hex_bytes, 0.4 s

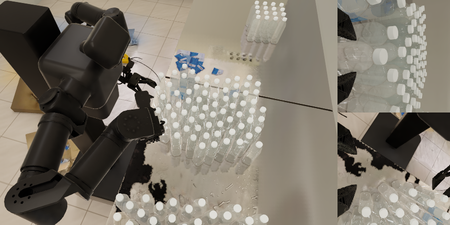R -81 819 432, -11 93 36, 96 0 27, 57. L -73 1005 790, 87 34 -37, -39 0 -92, 59. Camera 1148, 0 84 55, 100 0 0

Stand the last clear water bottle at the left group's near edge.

80080080080080080062E8BB80854A8038018005DB
